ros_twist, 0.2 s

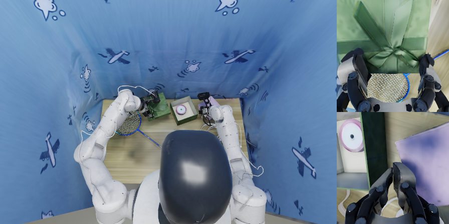R 549 -165 76, 42 34 -84, 32 -92 -21, 0. L 511 170 159, 16 -40 -90, -94 -35 -1, 88. Camera 54 39 1244, 38 1 -92, 2 -100 -1

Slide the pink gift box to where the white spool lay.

right_twist: {linear: {x: -0.002, y: 0.000, z: -0.021}, angular: {x: 0.00, y: 0.00, z: 0.00}}
right_gripper: {position: 0.000}
left_twist: {linear: {x: 0.000, y: 0.000, z: 0.000}, angular: {x: 0.00, y: 0.00, z: 0.00}}
left_gripper: {position: 0.047}
